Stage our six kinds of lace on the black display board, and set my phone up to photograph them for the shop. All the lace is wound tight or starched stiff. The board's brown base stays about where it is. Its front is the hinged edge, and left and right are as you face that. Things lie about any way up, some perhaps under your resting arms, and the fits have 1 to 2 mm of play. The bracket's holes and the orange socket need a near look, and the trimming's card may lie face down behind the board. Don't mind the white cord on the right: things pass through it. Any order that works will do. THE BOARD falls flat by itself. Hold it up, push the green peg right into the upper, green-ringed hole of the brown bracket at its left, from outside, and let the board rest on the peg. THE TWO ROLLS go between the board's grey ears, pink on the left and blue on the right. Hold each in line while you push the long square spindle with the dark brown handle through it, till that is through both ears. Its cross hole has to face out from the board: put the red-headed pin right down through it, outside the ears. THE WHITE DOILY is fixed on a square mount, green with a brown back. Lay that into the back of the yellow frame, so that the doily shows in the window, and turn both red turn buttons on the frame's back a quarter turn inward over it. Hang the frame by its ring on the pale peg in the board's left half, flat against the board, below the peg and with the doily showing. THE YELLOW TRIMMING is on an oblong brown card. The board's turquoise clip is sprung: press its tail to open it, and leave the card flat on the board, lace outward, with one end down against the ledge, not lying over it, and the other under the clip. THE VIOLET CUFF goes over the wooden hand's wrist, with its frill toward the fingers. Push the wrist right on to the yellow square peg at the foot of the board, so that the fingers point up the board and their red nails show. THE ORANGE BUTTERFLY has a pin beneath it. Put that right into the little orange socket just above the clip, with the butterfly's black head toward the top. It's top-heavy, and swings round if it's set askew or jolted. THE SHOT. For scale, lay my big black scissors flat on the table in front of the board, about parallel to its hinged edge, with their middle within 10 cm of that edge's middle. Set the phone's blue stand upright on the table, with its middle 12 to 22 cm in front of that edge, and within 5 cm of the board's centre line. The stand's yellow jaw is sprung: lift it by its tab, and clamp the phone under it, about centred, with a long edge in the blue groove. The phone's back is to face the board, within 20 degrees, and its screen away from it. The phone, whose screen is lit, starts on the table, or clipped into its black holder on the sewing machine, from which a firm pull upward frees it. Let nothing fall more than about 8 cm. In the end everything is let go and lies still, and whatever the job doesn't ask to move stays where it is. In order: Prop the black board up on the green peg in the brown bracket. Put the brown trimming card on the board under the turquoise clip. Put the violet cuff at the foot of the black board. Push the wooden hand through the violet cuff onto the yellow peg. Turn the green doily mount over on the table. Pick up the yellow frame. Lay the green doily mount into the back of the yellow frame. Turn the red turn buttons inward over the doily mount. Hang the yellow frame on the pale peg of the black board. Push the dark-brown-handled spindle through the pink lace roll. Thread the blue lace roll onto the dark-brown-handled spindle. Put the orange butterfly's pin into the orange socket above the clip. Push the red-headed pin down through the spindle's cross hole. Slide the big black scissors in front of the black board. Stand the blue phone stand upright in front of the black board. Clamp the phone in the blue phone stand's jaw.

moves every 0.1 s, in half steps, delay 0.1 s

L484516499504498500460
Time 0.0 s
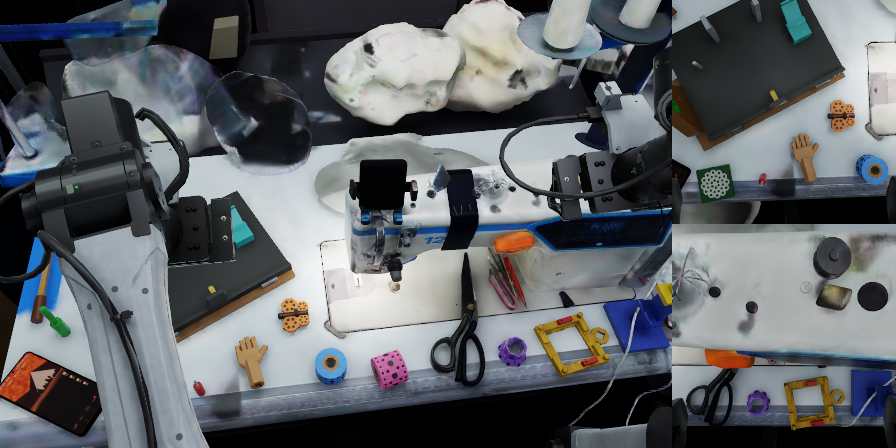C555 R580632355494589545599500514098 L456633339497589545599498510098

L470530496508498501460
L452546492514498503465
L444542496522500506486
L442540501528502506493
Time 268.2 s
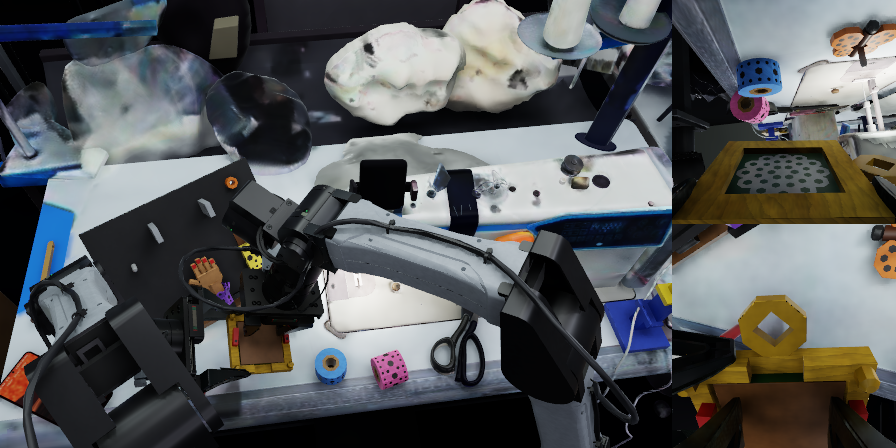C555 R476676331462592487590540517044 L470677327579558520484488598082

R496482498 L491514493497504510490
R494482500 L492512495497504508490
R494484502 L494510500500502506490
R496488502 L496506502
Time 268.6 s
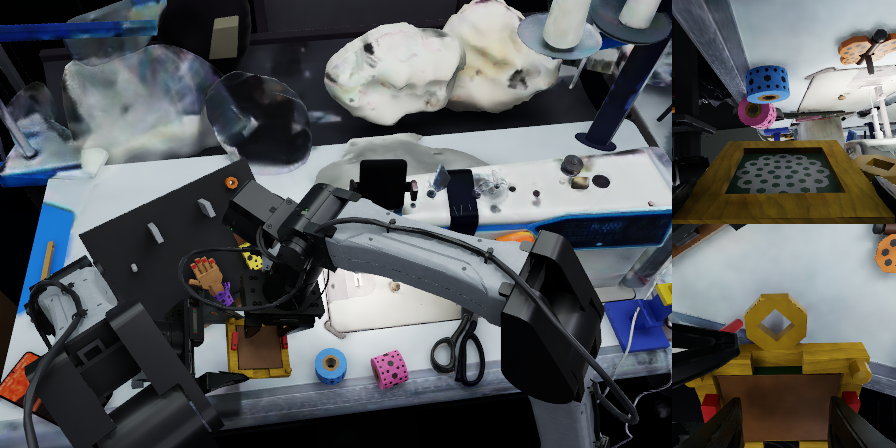C555 R476675330462591486590540517044 L469678325578561517486490598082

R498490502 L496504504
R498492500
R500492500
R500492500
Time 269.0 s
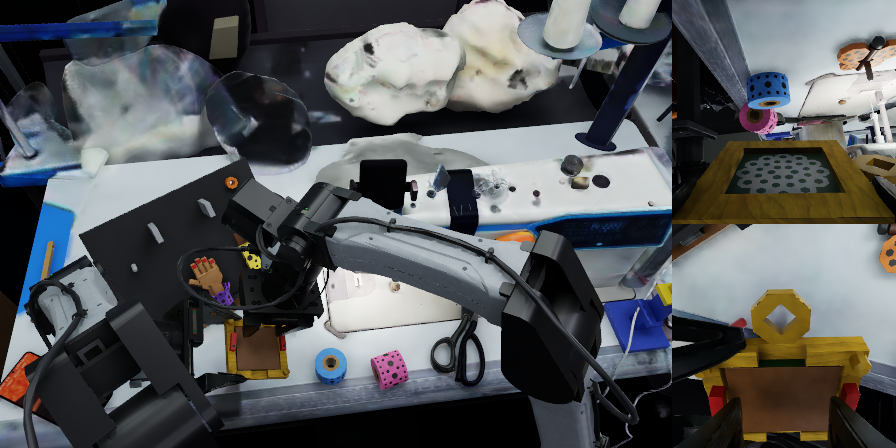C555 R476675330462591486590541518044 L469679326577562517487489598082

R500494502
R500494500
R500494500
R500494500
R500494502
R500494502
hold
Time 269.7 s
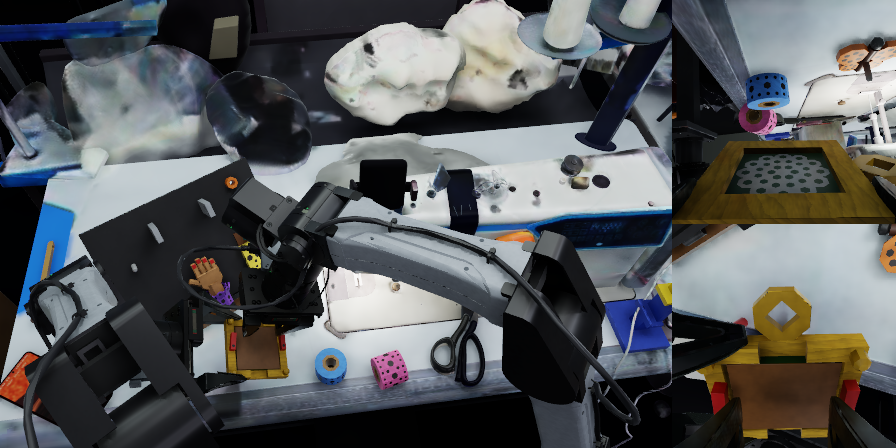C555 R476674330461591486589541518044 L469679326576562517487489598082

hold
hold
hold
R500502500500502500540
R500500500500502500540
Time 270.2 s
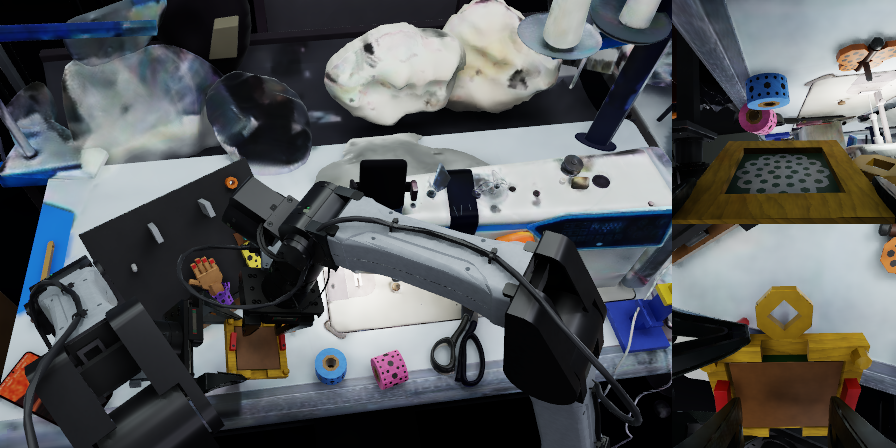C555 R476674330461591486589541518052 L469679326576562517487489598082

R500500500500502500532
R502502500500502498511
R502504500500502498506
R502504500
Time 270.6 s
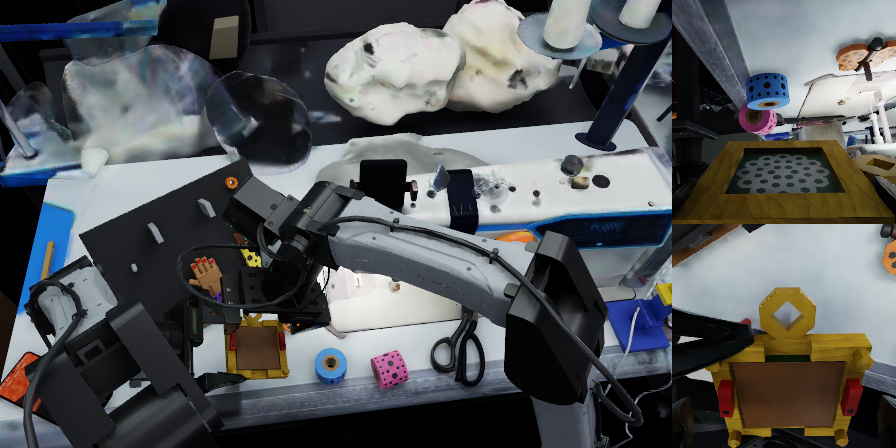C555 R475674331460591487589542518092 L469679326576562517487489598082

R502504500
R502504500
R502504500
hold
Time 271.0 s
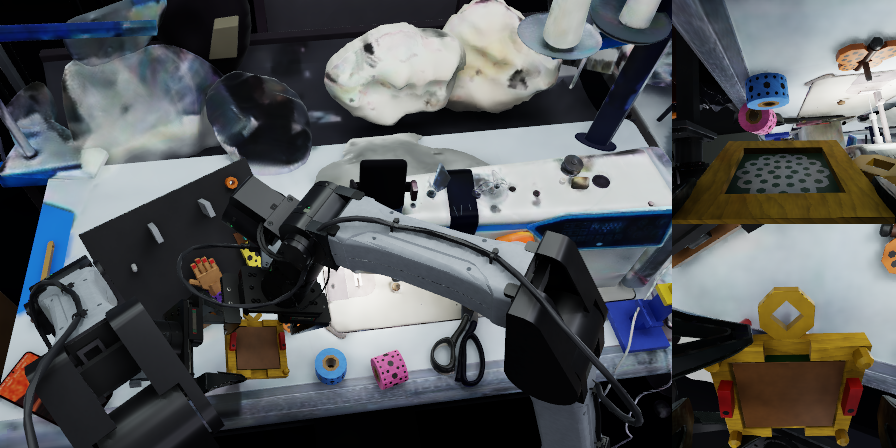C555 R475674331460591487589542517092 L469679326577562518486489598082

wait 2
R500506500
R498510500
R496512502
R494516502
R492518501
R492522501500498498500
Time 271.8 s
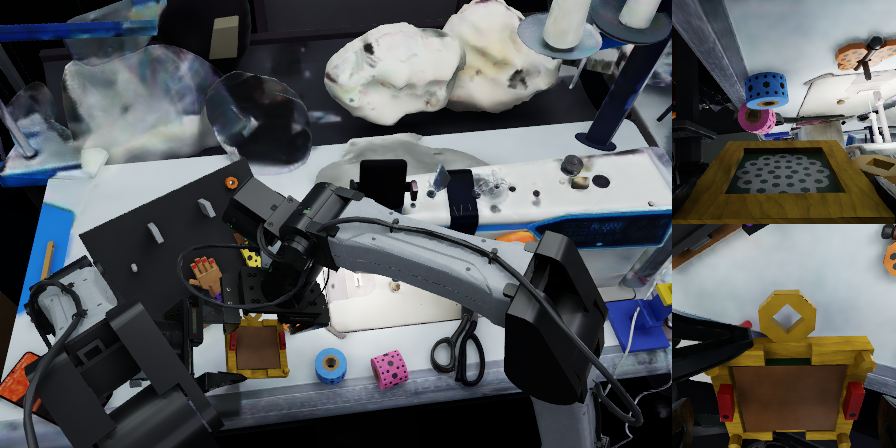C555 R475674331460591487589542517092 L469679326577562518486489598082

R494522502
R496522500
R496522498498498496495
R496524498498498496495
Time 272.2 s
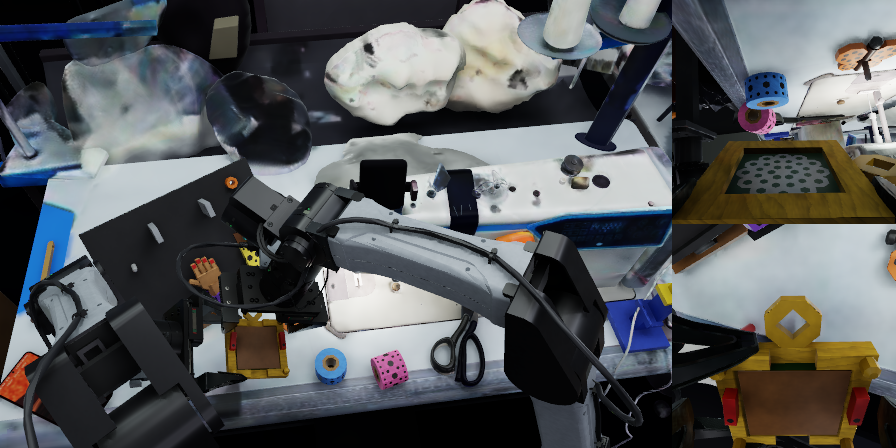C555 R474674331459590488589543517092 L469679326577562518486489598082

R498524498498498496490
R498522498498498496490
R498520498498498496490
R498516498498498496490
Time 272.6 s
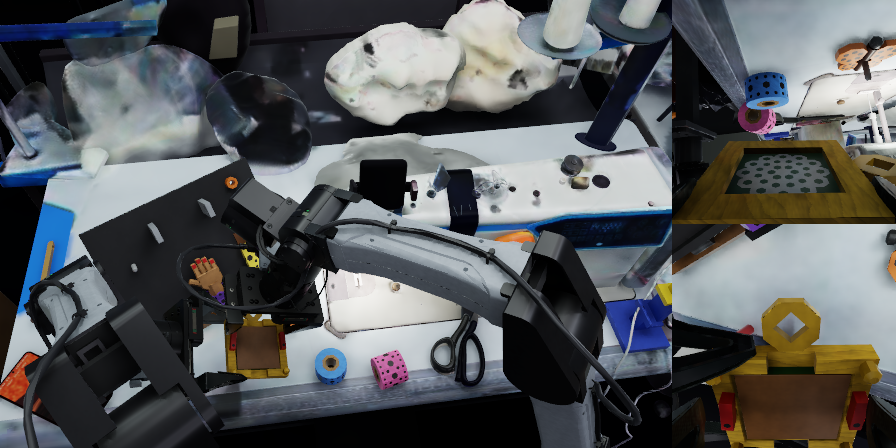C555 R474675331459590488589542517079 L469679326577562518486489598082

R498508498500498498490
R498504498500498498492
L504498498
R500504498 L504498498
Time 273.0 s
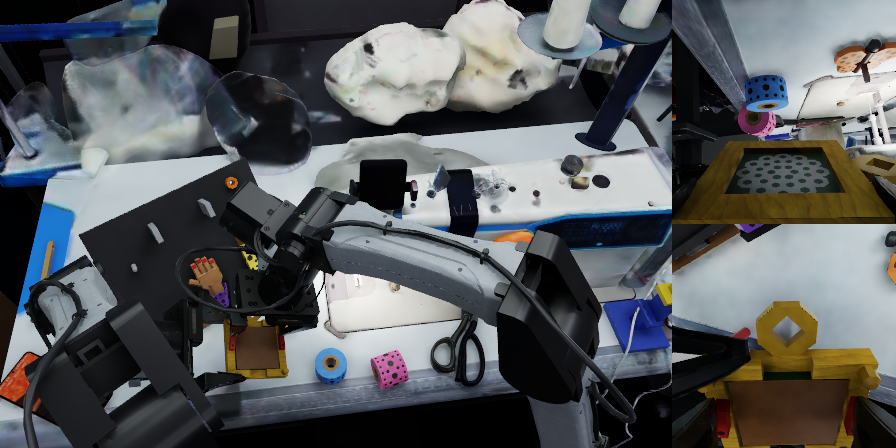C555 R474676331460591488589542518067 L468679326576562518487488598082

L502498498
L504498498
L504498498
R502502498498500500495 L504498498
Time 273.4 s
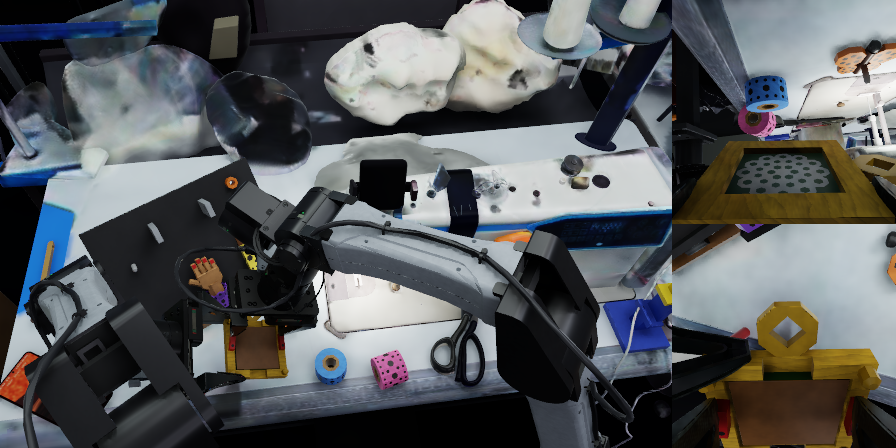C555 R474676331460591488589541518067 L468679326576563518487489598082

R502504498498500500495 L504498498
R502504498498500500490 L504498498
R502506498500500498490 L504498498
R504508496500500498490 L504498498
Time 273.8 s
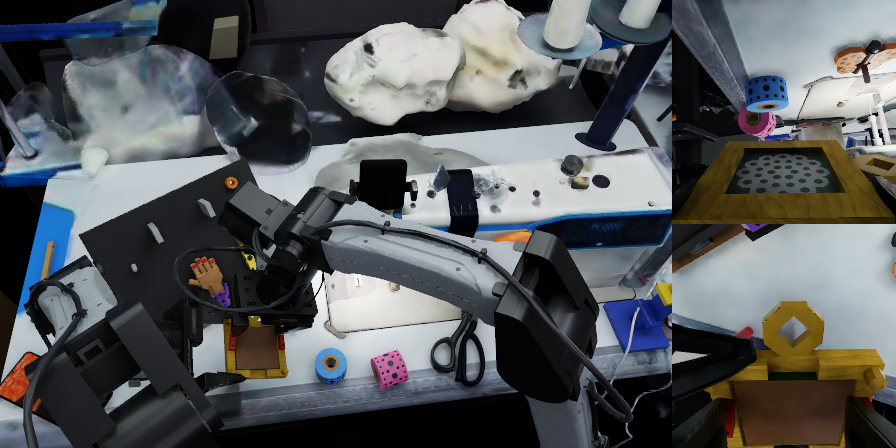C555 R473676331459590487589542518057 L468679326576563518487489598082

R504510494500500498491 L504498498
R507512491498500496491 L502498498
R509514487498502496494 L502498498
R511516485
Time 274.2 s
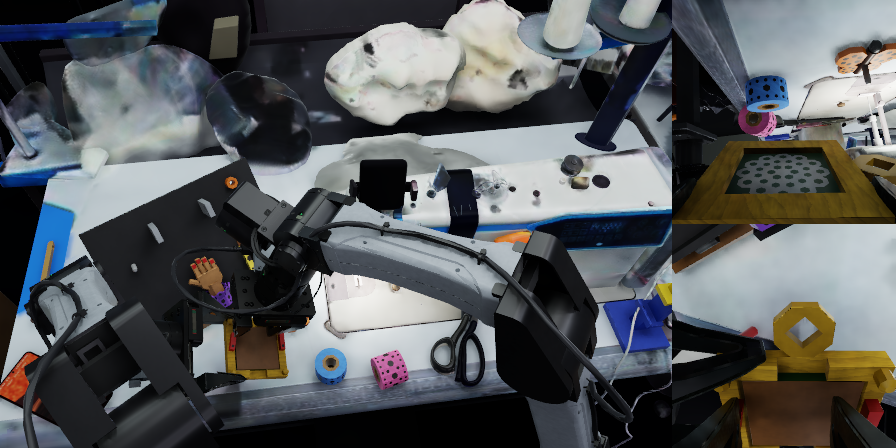C555 R472676331458590487588543519045 L468679326576563517487489598082

R513518483498502494500 L502496500
R514516481498502494500 L504494502
R514518479498502494500 L504492502
R514518473498502494500 L504492504
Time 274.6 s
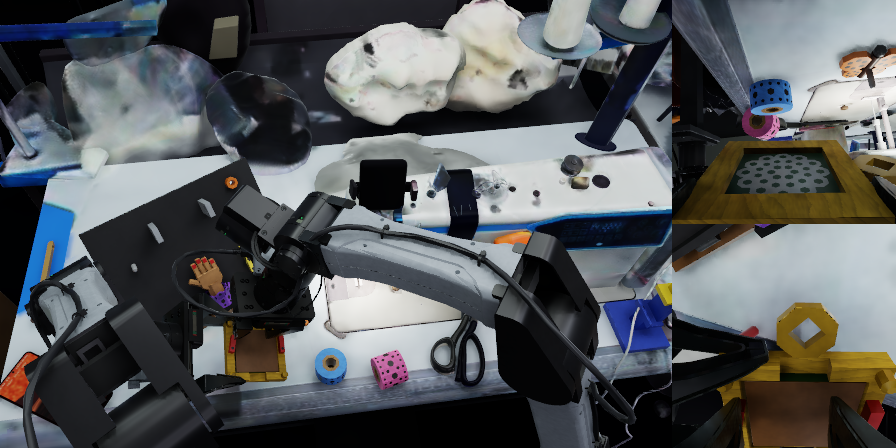C555 R472677330458590488588544519044 L468680325576563516488490599082

R514518469498502494500 L504492504
R515518463496502494500 L504492504
R515518459495500492500 L504492504
R516520455493500491500 L504492504
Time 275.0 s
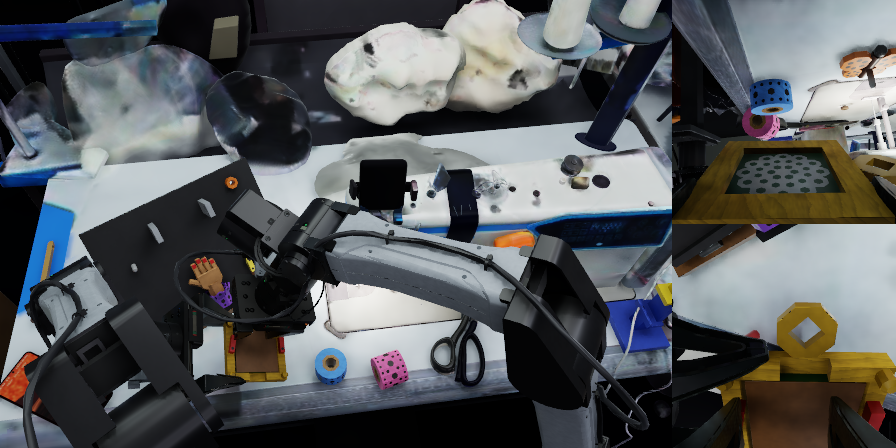C555 R472677330456590491588545519044 L468680325576563516488490599082

R516522451491498491500 L504494504
R518522445491496491500 L502494504
R519524441489496489500 L502494506
R517524441487494489500 L502494506
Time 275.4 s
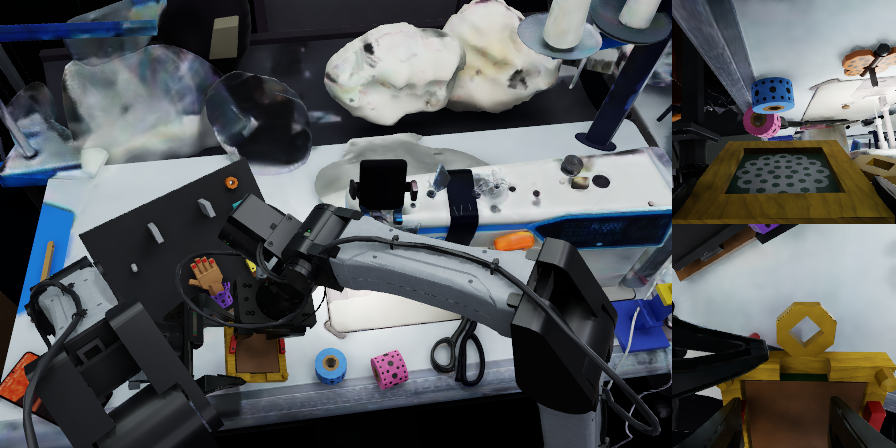C555 R472676330456589494588545518044 L468680325576563516487490599082

R517524443487494489500 L502496506
R517524443485492489500 L501496508
R517524443485492491500 L501496508
R518518455485492491500 L501496508
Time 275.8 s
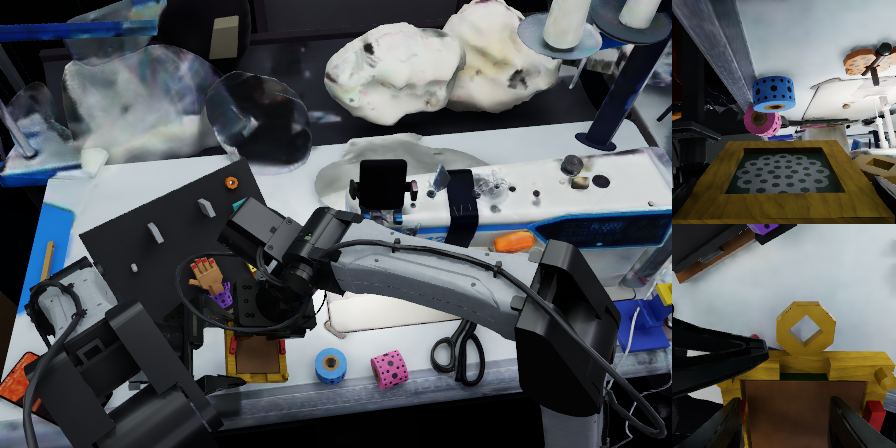C555 R472676330456590496588544518044 L469679325576563516487491599082

R519512467485492491500 L501496508
R519512467483492489500 L501496508
R518506477485492491500 L499496508
R515504485485492491500 L497500508
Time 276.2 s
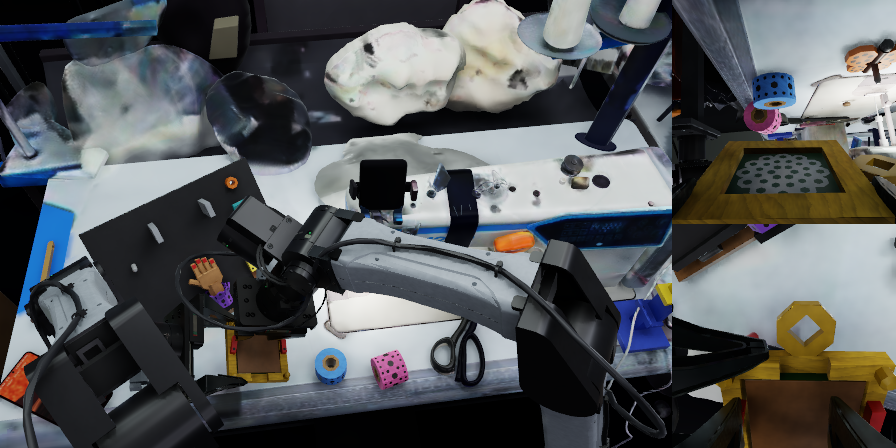C555 R473676330457590496588543518044 L469679325577562516487491599082

R515504489485492493500 L495502508
R515506487487494493500 L496504504
R517500493488496495500 L494506502
R518490501490496495500 L494506500502502506490
